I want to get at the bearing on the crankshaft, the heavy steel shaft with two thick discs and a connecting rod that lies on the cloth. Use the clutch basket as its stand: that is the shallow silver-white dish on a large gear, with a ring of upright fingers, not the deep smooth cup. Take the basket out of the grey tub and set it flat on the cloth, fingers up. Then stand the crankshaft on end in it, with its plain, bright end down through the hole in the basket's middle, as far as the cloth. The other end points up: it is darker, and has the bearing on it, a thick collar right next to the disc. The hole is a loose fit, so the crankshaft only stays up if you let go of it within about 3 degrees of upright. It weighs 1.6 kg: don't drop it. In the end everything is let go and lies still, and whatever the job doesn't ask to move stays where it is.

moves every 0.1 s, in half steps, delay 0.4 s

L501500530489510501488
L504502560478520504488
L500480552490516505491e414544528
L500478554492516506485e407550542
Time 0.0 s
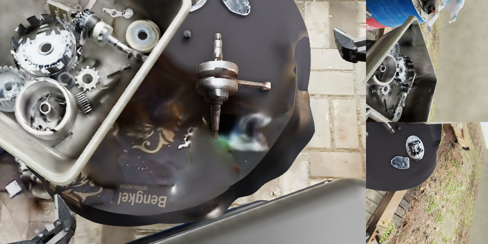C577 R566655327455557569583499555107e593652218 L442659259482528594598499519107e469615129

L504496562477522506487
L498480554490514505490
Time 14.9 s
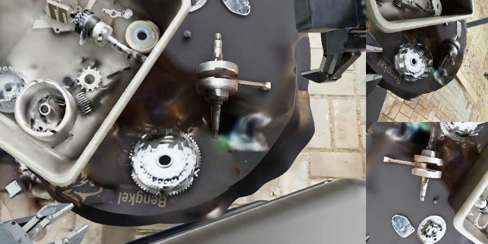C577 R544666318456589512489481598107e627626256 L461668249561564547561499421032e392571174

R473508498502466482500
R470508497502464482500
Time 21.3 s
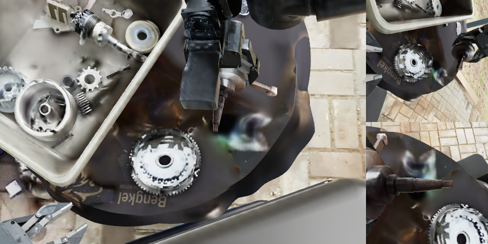C577 R519680306522595479404525512075e586598304 L461668249561564547562500421032e392571174

R489492488491510508490
R481484475480518517490
R476482469476522522490
R478484468477522520490
R477484468477520520490
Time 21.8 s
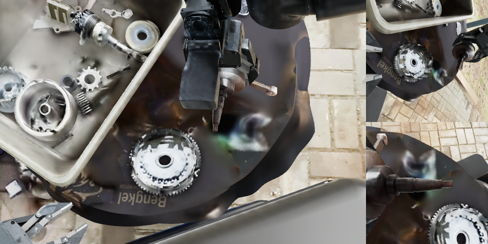C577 R518679306521595478404524513075e587598304 L461668249561564547562500421032e392571174

R477482468475520521490
R477482468475522521490
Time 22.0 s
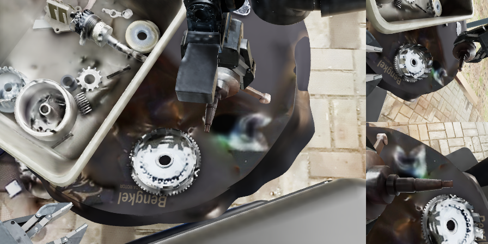C577 R515677304512594470403518518075e589599303 L461668249561564547562500421032e392571174

R477482468475522521490
R477482466475522521490
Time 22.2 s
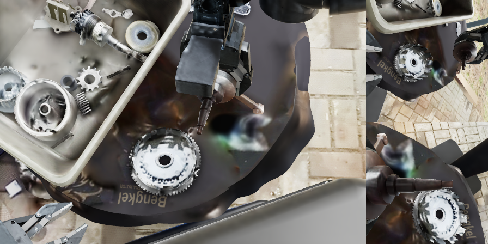C577 R513675301503592461404513524075e591600302 L461668249561564547562500421032e392571174

R477482466476520522490
R477482466476520522490
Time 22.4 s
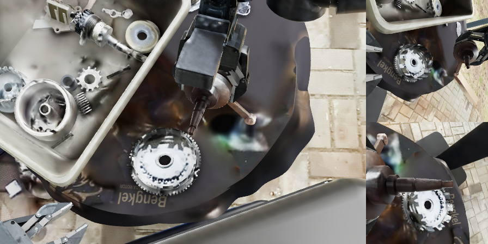C577 R510673298493588454405508530075e594601301 L461668249561564547562500421032e392571174

R476480463475520521490
R476480463475520521490
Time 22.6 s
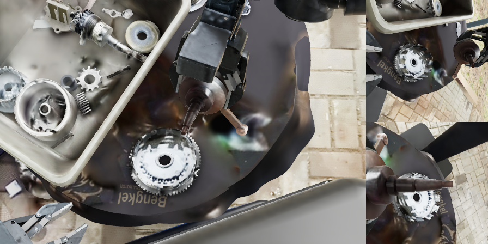C577 R507671295483583447407504537075e597603300 L461668249561564547562500421032e392571174

R474480463475520521490
R476480463475520521490
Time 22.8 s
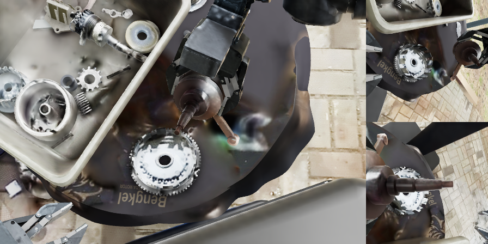C577 R505669292472577443410501544074e599604298 L461668249561564547562500421032e392571174

R476480463474520523490e526534470
R478486464474520523490e523538467
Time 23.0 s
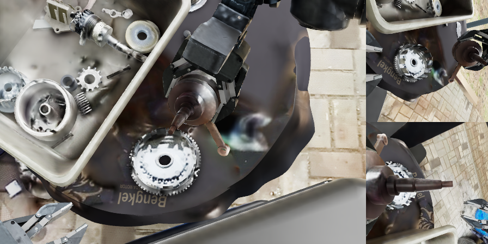C577 R502667289463570439414498551074e602606296 L461668249561564547562500421032e392571174

R477490466472522523490
R480496464472522523490
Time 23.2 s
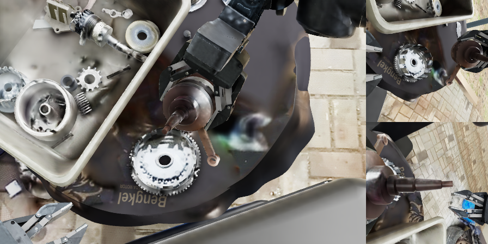C577 R500665286453562437418497557074e604608294 L461668249561564547562500421032e392571174

R479498466474520523490
R482502469472520523490
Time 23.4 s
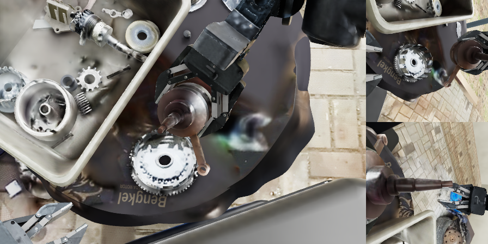C577 R497663284444553436423495564074e606611292 L461668249561564547562500421032e392571174

R482502471472522523490
R482502471475520521490
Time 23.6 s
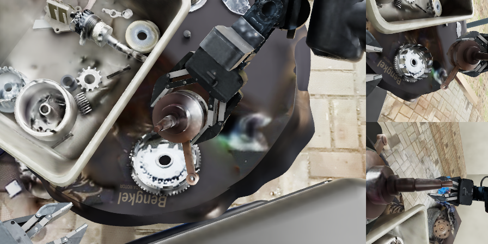C577 R495662281435543437429496570074e608614289 L461668249561564547562500421032e392571174

R484500472478516518490
R486498477482512517490
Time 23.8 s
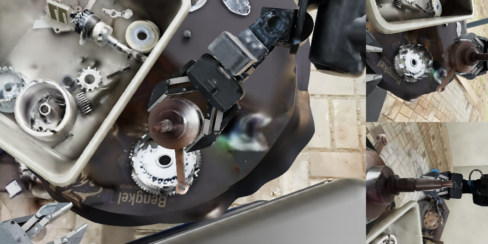C577 R493662279428533439434496575074e609617286 L461668249561564547562500421032e392571174

R491494482490506512490
R490492484491506510490
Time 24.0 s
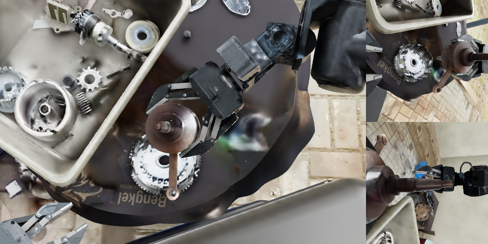C577 R491663277421523442441499580074e610620283 L461668249561564547562500421032e392571174

R490490486488508511490
R488492484488508513490
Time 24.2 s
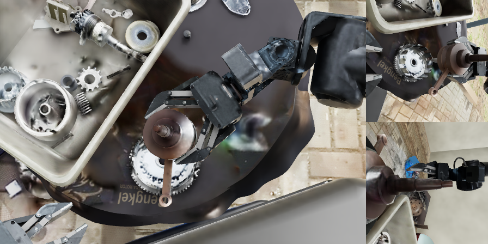C577 R490664276418515445445501583074e610623281 L461668249561564547562500421032e392571174

R488494484488508513490
R488492484488510513490
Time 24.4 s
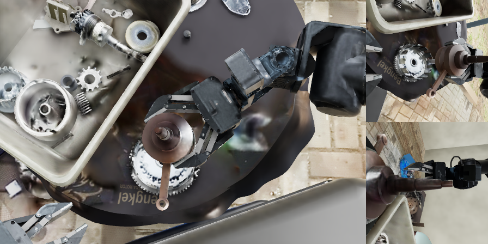C577 R490664275416512447447502585074e610625280 L461668249561564547562500421032e392571174

R492490487491506510490
R495490488494502506490
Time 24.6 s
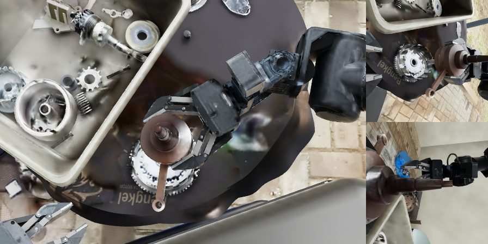C577 R489664274414508449449503586074e610626279 L461668249561564547562500421032e392571174

R496488492
R496486492
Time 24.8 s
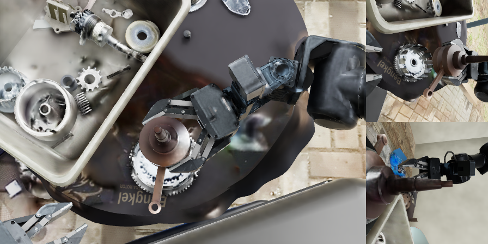C577 R488665273413504451451504587074e609628277 L461668249561564547562500421032e392571174

R495486494
R497486495
